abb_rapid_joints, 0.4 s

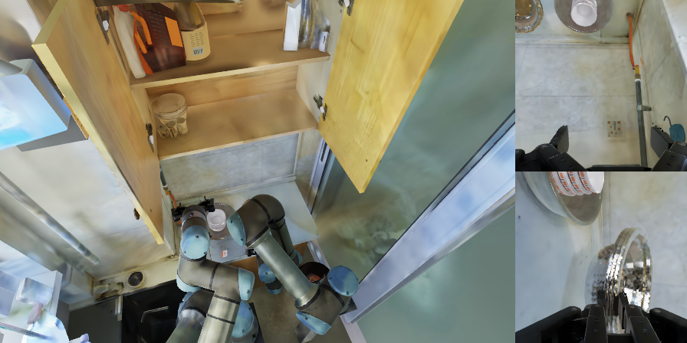R joints 117 -24 138 -269 -125 105, 427 -8 199, 93 -15 -34, 33 -5 94, 16. L joints 56 -146 134 -131 -63 -19, 377 267 638, 84 0 -54, 0 100 0, 88. Camera -224 203 1470, 62 -19 -76, -30 -95 0
T_ROB_R: MoveAbsJ [117.5,-24.3,137.6,-269.3,-124.5,104.6], vmax, fine, tool0;
T_ROB_R: g_MoveTo 16.4;
T_ROB_L: MoveAbsJ [56.4,-145.7,133.7,-130.9,-62.5,-19.4], vmax, fine, tool0;
T_ROB_L: g_MoveTo 87.6;

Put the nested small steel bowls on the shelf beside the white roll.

T_ROB_R: MoveAbsJ [112.8,-48.7,143.9,-251.1,-121.2,103.9], vmax, fine, tool0;
T_ROB_R: g_MoveTo 0.0;
